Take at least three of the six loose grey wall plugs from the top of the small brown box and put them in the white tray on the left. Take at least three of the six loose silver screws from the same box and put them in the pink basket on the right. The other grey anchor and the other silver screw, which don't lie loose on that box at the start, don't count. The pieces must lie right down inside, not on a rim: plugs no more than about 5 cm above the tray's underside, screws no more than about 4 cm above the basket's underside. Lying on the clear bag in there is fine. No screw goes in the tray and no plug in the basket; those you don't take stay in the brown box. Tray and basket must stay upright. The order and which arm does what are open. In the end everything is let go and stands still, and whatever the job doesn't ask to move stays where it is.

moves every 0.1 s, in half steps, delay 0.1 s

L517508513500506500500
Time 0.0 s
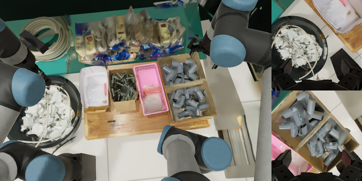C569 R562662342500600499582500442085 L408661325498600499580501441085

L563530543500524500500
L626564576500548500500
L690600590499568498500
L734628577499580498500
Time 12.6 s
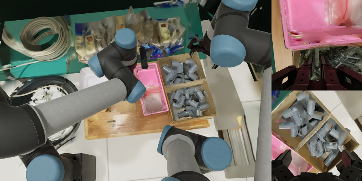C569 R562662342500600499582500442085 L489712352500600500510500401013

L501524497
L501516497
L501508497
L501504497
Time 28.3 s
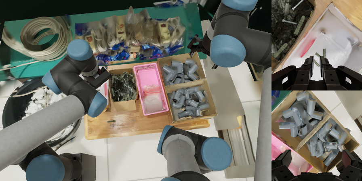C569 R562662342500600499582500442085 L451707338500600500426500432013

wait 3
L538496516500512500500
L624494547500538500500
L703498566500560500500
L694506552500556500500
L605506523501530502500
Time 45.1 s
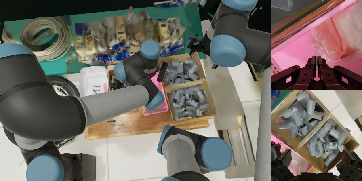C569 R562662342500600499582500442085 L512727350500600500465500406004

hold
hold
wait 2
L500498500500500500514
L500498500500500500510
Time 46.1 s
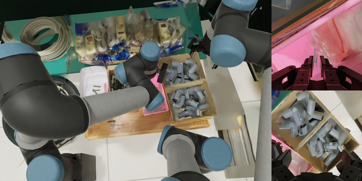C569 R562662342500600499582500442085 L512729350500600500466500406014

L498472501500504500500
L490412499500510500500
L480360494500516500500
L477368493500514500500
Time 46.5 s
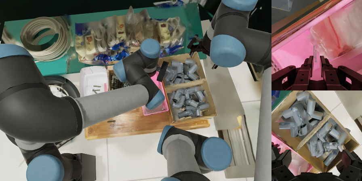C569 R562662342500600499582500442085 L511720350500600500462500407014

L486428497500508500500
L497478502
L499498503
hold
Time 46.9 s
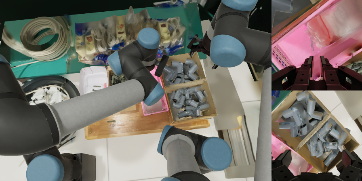C569 R562662342500600499582500442085 L508707349500600500458499409014

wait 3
L485498498500504500500
L449496487500514500500
L407496474500526500500
L381498462502534499500
L384502460502534499500
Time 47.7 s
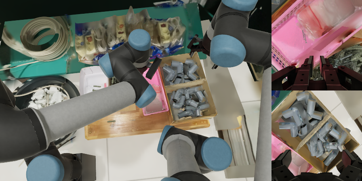C569 R562662342500600499582500442085 L498706346500600500448500414014

L416504468500524500500
L460504485498512501500
L488504496
L496504498
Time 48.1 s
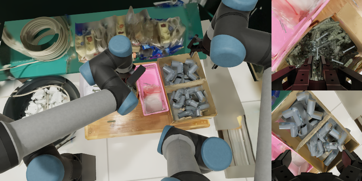C569 R562662342500600499582500442085 L485707341500600500437500422014

L496502498
hold
hold
hold
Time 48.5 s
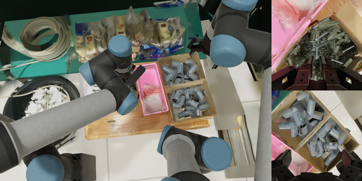C569 R562662342500600499582500442085 L485707341500600500437500422014

hold
L500514500
L500526500
L500534500
L498532501
L498530501
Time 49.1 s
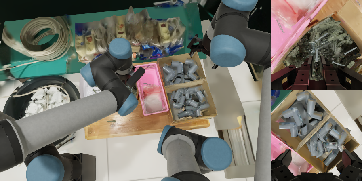C569 R562662342500600499582500442085 L485711341500600500437500422014

L498528501
L499526498
L499516498
L500508500
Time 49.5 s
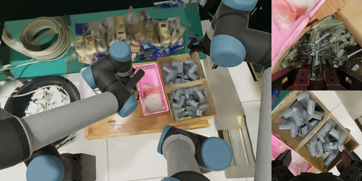C569 R562662342500600499582500442085 L484715341500600500437500422014

hold
hold
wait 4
L502500499502498499487
L502500499502498499487
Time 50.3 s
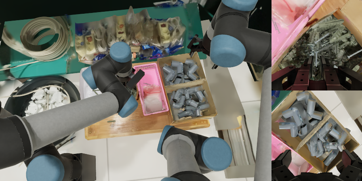C569 R562662342500600499582500442085 L484716341500600500437499422013

L500500500500498500488
L499498498
hold
hold
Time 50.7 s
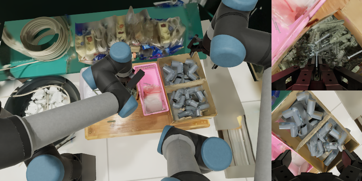C569 R562662342500600499582500442085 L484716341500600500438500422004

L500488500
L500476500
L500466500
L500464500
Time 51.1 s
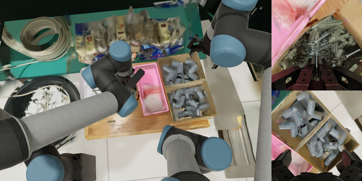C569 R562662342500600499582500442085 L484714341500600499438499422004

L500464500
L501464502
L501476502
L501486502
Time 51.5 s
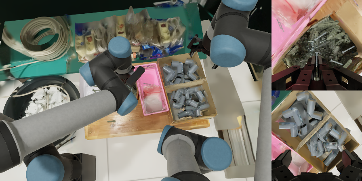C569 R562662342500600499582500442085 L484708341499600499438499422004

L500496500
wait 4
L515498505500496500497
L550496518500486500497
L594498533500474500497
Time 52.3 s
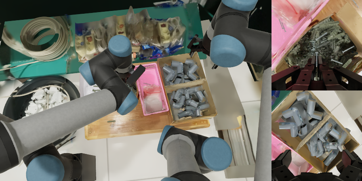C569 R562662342500600499582500442085 L486707342500600500439500421004

L621502537500466500497
L617506532500468500497
L587506521500478500497
L541506509500490500497
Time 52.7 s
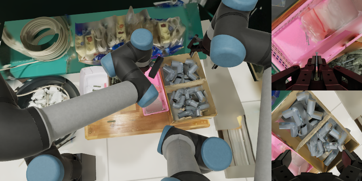C569 R562662342500600499582500442085 L505706348500600500455500411004

L513506501
L502504499
L502504499
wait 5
L506528501500496500497
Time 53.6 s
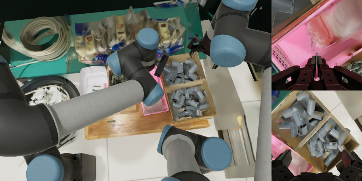C569 R562662342500600499582500442085 L509707349500600500458500409004

L518586505500490500497
L523638507500484500497
L518632503498486501497
L507572500498492501497
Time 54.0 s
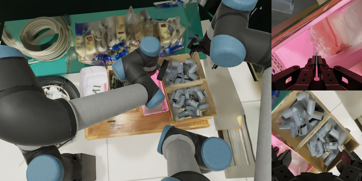C569 R562662342500600499582500442085 L512723350500600500464500407004

L501522497
hold
hold
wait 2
L497500499500500500514
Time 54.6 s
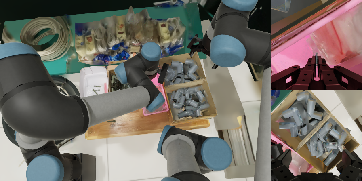C569 R562662342500600499582500442085 L512728349500600500466500406004

L498498501500500500510
L500498500500500500510
hold
hold
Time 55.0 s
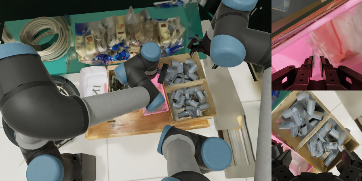C569 R562662342500600499582500442085 L512729349500600499466499406014

hold
hold
L501472502
L502414503
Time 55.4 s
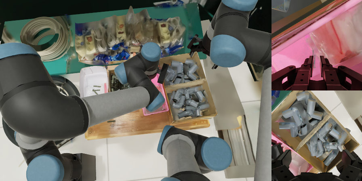C569 R562662342500600499582500442085 L512728349500600499466499406014

L502362503
L500370500
L498428501
L498478501
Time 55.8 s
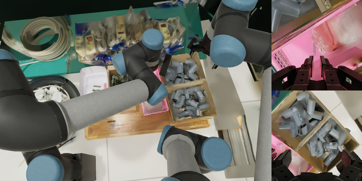C569 R562662342500600499582500442085 L512708349500600499466499406014

hold
hold
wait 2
L501488502500500500540
L500476500500500500540
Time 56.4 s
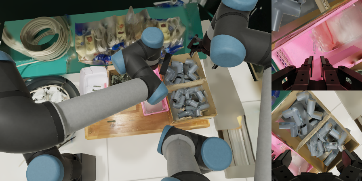C569 R562662342500600499582500442085 L512707349500600499466499406015

L500466500500500500540
L500466500502500499540
L501466502502500499540
L501466502500500500531
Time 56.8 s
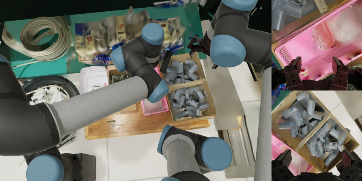C569 R562662342500600499582500442085 L512702349500600500466500406060

L503464501500500500518
L500470500500500500506
L500484500
L500494500
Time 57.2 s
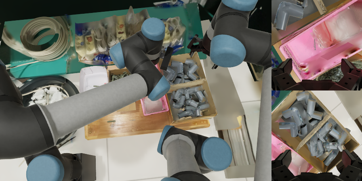C569 R562662342500600499582500442085 L512696349500600500466500406085

hold
hold
hold
hold
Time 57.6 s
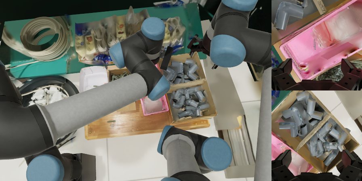C569 R562662342500600499582500442085 L512696349500600500466500406085

hold
hold
hold
hold
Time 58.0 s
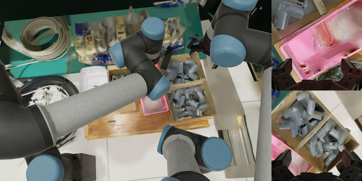C569 R562662342500600499582500442085 L512696349500600500466500406085

hold
hold
hold
hold
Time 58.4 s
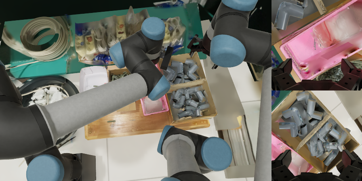C569 R562662342500600499582500442085 L512696349500600500466500406085

done
